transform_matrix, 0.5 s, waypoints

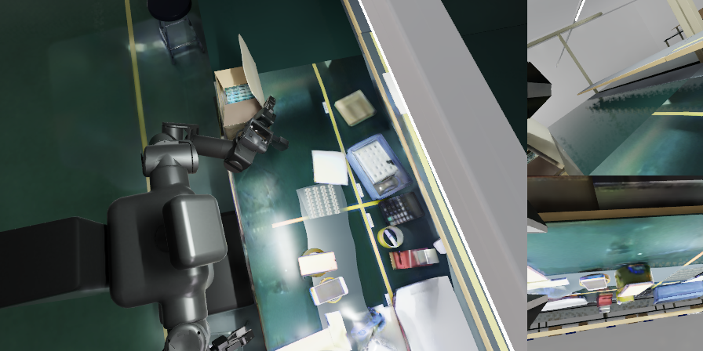R 96 -307 82, 91 24 -34, 37 -9 93, 58. L 358 483 266, 49 85 -19, -54 12 -83, 0. Camera 197 -114 1213, 7 31 -95, 98 -22 0
right matrix: -0.192 0.368 0.910 0.096 0.967 -0.088 0.240 -0.307 0.168 0.925 -0.339 0.082; gripper: 0.058
left matrix: 0.685 -0.541 0.489 0.358 -0.510 0.123 0.851 0.483 -0.520 -0.832 -0.192 0.266; gripper: 0.000

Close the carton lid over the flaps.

right matrix: -0.192 0.368 0.910 0.096 0.967 -0.088 0.240 -0.306 0.169 0.926 -0.339 0.082; gripper: 0.059
left matrix: 0.675 -0.545 0.497 0.294 -0.534 0.104 0.839 0.484 -0.509 -0.832 -0.221 0.258
